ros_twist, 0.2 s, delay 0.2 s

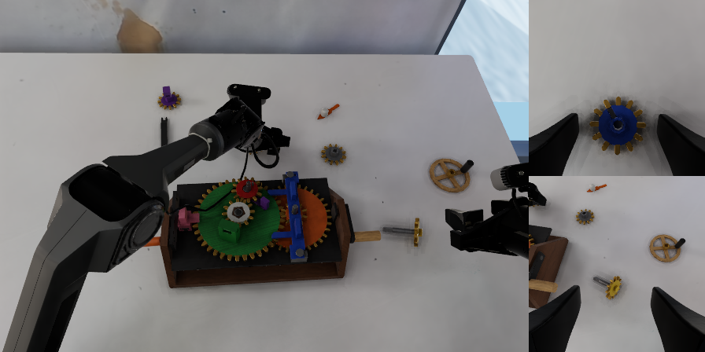R 237 -314 199, 66 13 -74, 19 -98 -1, 66. L 499 8 18, 49 -9 -87, -18 -98 0, 76. Camera 2 4 683, 52 -3 -85, -2 -100 2

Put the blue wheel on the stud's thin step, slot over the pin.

right_twist: {linear: {x: 0.000, y: 0.000, z: 0.000}, angular: {x: 0.00, y: 0.00, z: 0.00}}
right_gripper: {position: 0.067}
left_twist: {linear: {x: -0.002, y: -0.002, z: 0.001}, angular: {x: 0.00, y: 0.00, z: 0.00}}
left_gripper: {position: 0.045}
